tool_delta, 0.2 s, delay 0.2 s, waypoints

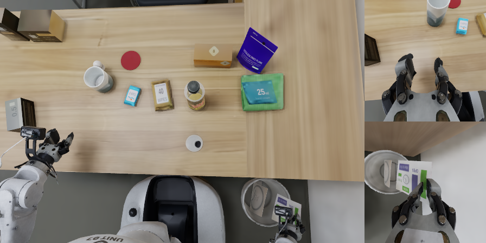R 404 1123 -283, 51 73 46, 82 -57 -1, 8. L -530 795 74, 8 64 76, 99 0 -10, 49. Camera 936, -10 98 15, 99 10 0

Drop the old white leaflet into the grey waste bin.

R496489514500500500492 L500500500500500500502
